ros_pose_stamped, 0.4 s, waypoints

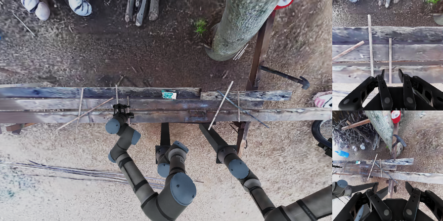R 288 -575 400, 32 38 -87, 12 -93 -36, 88. L 368 527 66, 0 0 -100, -1 -100 0, 47. Camera 618 251 1147, -21 -1 -98, -1 -100 1
right_pose: {position: {x: 0.2876, y: -0.5755, z: 0.4002}, orientation: {x: -0.967, y: -0.028, z: -0.169, w: 0.190}}
right_gripper: {position: 0.0876}
left_pose: {position: {x: 0.3681, y: 0.5275, z: 0.0664}, orientation: {x: -1.000, y: 0.003, z: -0.002, w: 0.001}}
left_gripper: {position: 0.0473}

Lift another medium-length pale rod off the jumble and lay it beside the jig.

right_pose: {position: {x: 0.2876, y: -0.5754, z: 0.4003}, orientation: {x: -0.967, y: -0.028, z: -0.169, w: 0.190}}
left_pose: {position: {x: 0.4530, y: 0.4177, z: 0.0674}, orientation: {x: -0.999, y: 0.036, z: -0.010, w: 0.012}}
left_gripper: {position: 0.0470}
